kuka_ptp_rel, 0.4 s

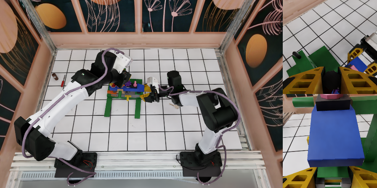R joints 23 102 45 29 -61 -24, 310 -18 136, 6 97 -24, 100 -7 -3, 34. L joints -36 82 79 -37 4 2, 329 55 281, 58 -50 -64, -65 -76 1, 16. Camera -167 -5 967, 49 -1 -87, -1 -100 1

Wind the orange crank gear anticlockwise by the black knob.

R: PTP_REL {A1 0.07, A2 -0.19, A3 -0.19, A4 0.26, A5 0.21, A6 0.06}
R: GRIP(0.0)
L: PTP_REL {A1 5.98, A2 -1.99, A3 -1.82, A4 -0.49, A5 4.49, A6 3.91}
L: GRIP(0.0)
